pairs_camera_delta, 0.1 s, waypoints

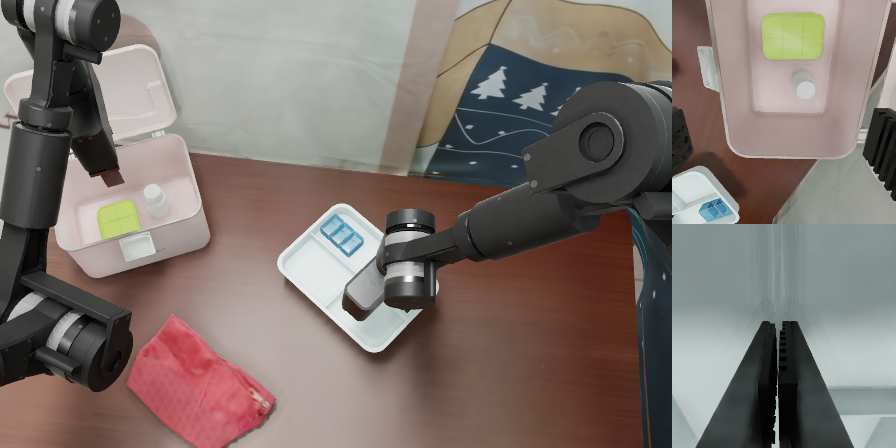R 64 102 1047, -7 36 93, -70 65 -30, 2. L -316 -98 959, 0 46 89, -33 -84 43, 80. Camera 1045, 0 -46 -89

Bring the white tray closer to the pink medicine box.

R: position x=-39 y=+1 z=+3 rotation rx=-0.8 ry=+0.3 rz=+2.7 grip=-2 | L: position x=+0 y=+0 z=+0 rotation rx=+0.1 ry=-0.1 rz=+0.6 grip=+1
